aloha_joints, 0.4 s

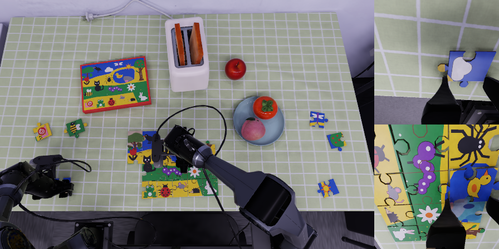R joints 50 122 -88 -3 64 -38, 263 -3 15, -1 -11 -99, 100 -1 -1, 56. L joints 34 90 -35 5 48 27, 142 415 12, -21 -1 -98, 5 -100 0, 55. Camera 149 -3 848, 25 -1 -97, -2 -100 0
[0.590, 1.574, -0.608, 0.082, 0.834, 0.463, 0.55, 0.864, 2.130, -1.538, -0.054, 1.123, -0.661, 0.56]

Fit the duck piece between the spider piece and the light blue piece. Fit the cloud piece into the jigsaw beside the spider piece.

[0.590, 1.575, -0.609, 0.083, 0.834, 0.464, 0.49, 0.863, 2.120, -1.522, -0.054, 1.114, -0.660, 0.50]
